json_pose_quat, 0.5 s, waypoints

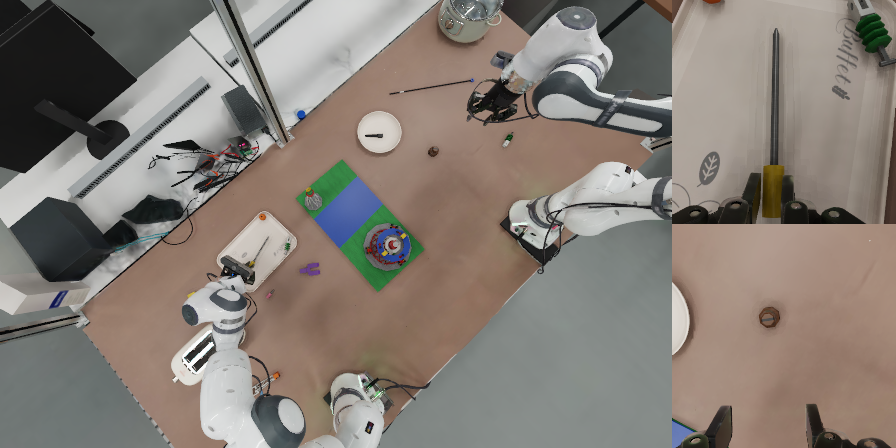R 434 -446 345, -1 11 -99, -86 -50 -5, 51. L 641 486 40, 16 -43 -89, -95 -33 -2, 14. Camera 409 205 1181, 10 -9 -99, -68 -74 0
{"right": {"position": [0.434, -0.446, 0.345], "rotation": [0.046, -0.867, 0.496, 0.034], "gripper": 0.051}, "left": {"position": [0.641, 0.486, 0.040], "rotation": [0.131, 0.790, -0.566, 0.197], "gripper": 0.014}}

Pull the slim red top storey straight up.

{"right": {"position": [0.401, -0.352, 0.320], "rotation": [-0.041, -0.992, 0.114, -0.018], "gripper": 0.056}, "left": {"position": [0.558, 0.422, 0.092], "rotation": [0.217, 0.781, -0.573, 0.118], "gripper": 0.000}}
